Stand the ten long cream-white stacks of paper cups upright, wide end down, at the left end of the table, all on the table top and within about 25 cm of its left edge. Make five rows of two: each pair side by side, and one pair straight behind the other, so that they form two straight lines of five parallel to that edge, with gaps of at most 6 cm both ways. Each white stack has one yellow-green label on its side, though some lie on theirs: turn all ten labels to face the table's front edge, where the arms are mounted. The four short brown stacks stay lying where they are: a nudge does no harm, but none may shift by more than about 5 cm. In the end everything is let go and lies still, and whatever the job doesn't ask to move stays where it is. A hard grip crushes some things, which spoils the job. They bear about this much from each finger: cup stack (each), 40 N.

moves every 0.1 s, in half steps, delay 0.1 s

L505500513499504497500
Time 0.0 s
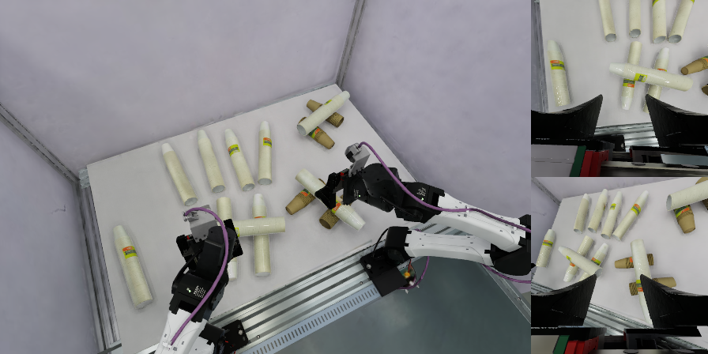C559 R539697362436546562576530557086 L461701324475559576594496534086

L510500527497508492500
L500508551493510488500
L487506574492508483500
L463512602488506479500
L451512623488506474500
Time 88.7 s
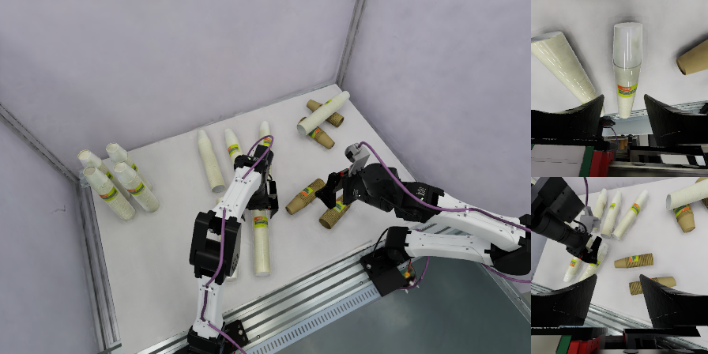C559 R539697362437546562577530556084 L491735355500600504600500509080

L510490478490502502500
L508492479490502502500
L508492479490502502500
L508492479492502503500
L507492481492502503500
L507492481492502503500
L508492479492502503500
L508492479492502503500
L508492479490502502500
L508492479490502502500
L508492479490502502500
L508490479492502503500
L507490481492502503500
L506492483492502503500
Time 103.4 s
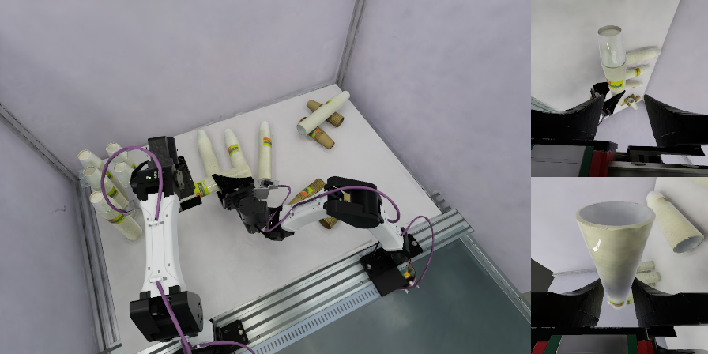C559 R457704375451502587488599491046 L443688360481589541463455581080

R499474502503502508490 L500512480488498503500
R499478502502500505490 L500512480488498503500
R499482502 L500512480487498505500
R497484501 L500512480487498505500
R497482501 L500510480488500503500
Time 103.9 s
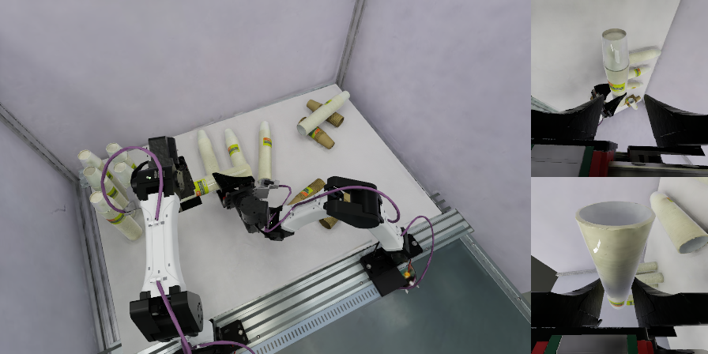C559 R458703375452500588486599492046 L443688359481589540463455581080

R497482501 L500510482488500501500
R497482501 L499508484490500502500
R497482501 L498508486490500502500
R497482501 L498508486490500502500
R497482501 L498508486490500502500
R497482501 L498508486490500502500
R497484501 L498508486490500502500
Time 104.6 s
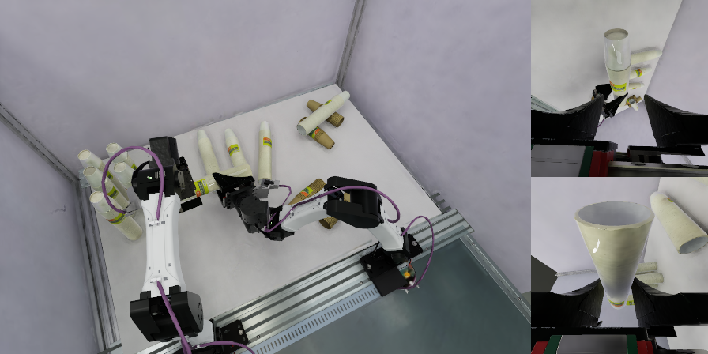C559 R458703375452500588487599492046 L443688359481590540463456582080

R497484501 L497508488490500502500
R497484501 L498506490493500501500
R499484502 L499506493
R499486502 L500504496
R499486502
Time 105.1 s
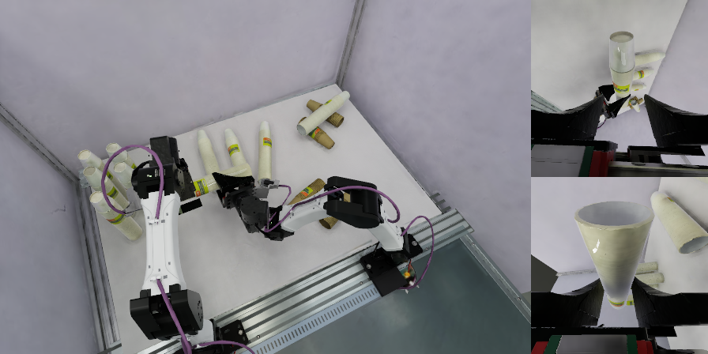C559 R458703375452500588486599492046 L443689357480591537463459583080

R499486502
R499484502 L496512509501500503500
R499484502 L491522518501502503500
R499482502500500504490 L485544531
R499480502 L479564541
R499480502 L479580534496502503500
R499482502 L478578527
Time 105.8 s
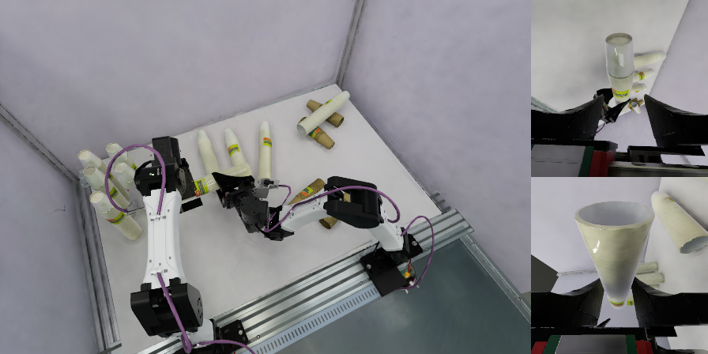C559 R457702375452500588486599492047 L442696361480591535464460584080

R501482503 L480558515499500502500
R502484501 L481540508499500502500
R502484501 L483530512502500501486
R502482501 L483534512500500500486
R501484503 L487534509500500500471
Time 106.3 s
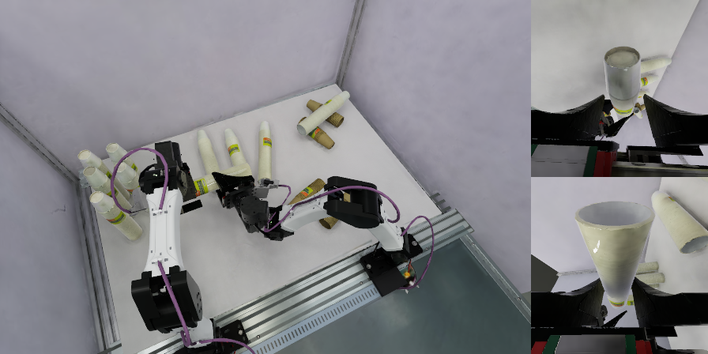C559 R457702375452500588486599492047 L440703363479592534464460584067

R502484501 L488528506498500499481
R502484501 L492520503500502500487
R502484501 L495514502
R501482503 L495514502
R501482503 L495514502
R502482501 L493514501500502500482
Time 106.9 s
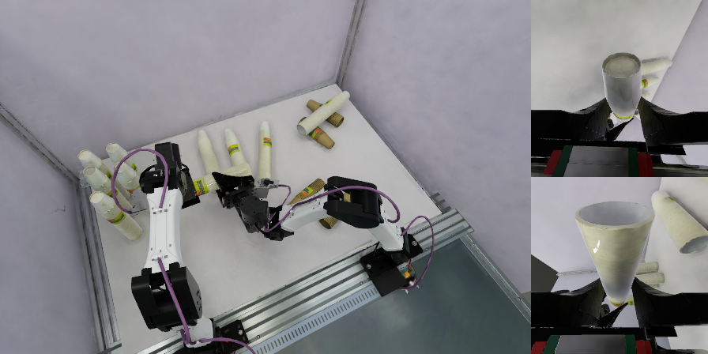C559 R457702375452500588486599493047 L439704363479592534464461584051

R502484501 L495514502500502500482
R501484503 L496514500500502500483
R501482503499500506490 L496514500499502502484
R502482501499500506490 L496514500499502502485
R502482501499500506490 L496512500
R501482503499502506516 L496512500
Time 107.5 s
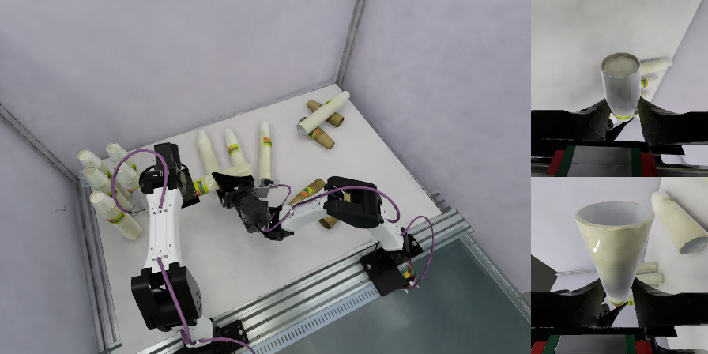C559 R457703375452500588487599493047 L439705364480592534463461584049

R502482501499500506516 L496512500
R500482500499500506514 L496512500
R502488501 L496510500
R502488501 L496508500
R502486501 L496506498
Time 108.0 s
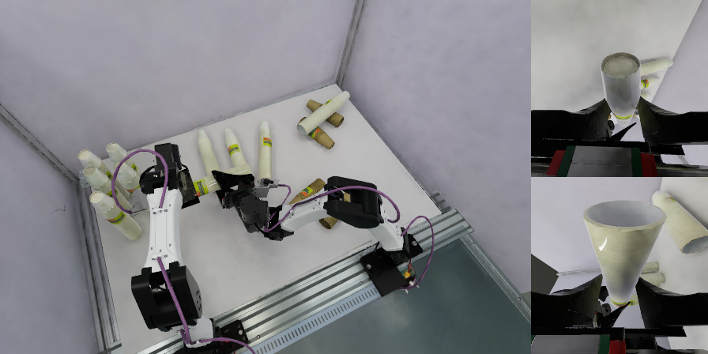C559 R457702375452500588487599493062 L439706364480592534465460585049

R502484501499500506500 L496506498
R502484501499500506523 L496506498
R502484501499500506523 L496504498
R502486501499500506516 L496502498
R502492501 L497498501
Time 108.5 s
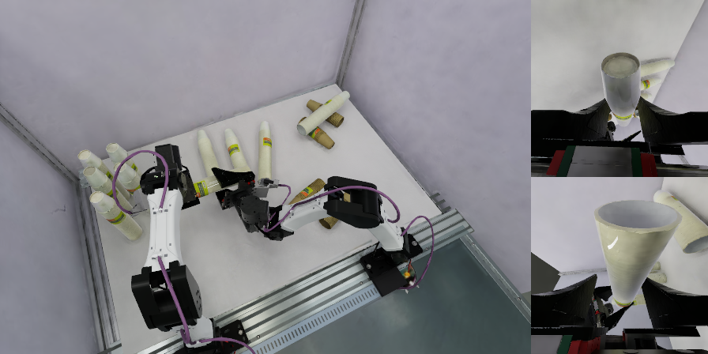C559 R457701375452498588484599493085 L439707363479592533465461585049

R502496501 L497498501
L497496501
L497496501
R507490499 L492470507509498504490
R513482495498504504500 L488442512519496511490
R526478483499506506500 L474440518523496522490
R539476470500510509500 L458440524527494533490
R550520435500496476500 L425430528532496555490
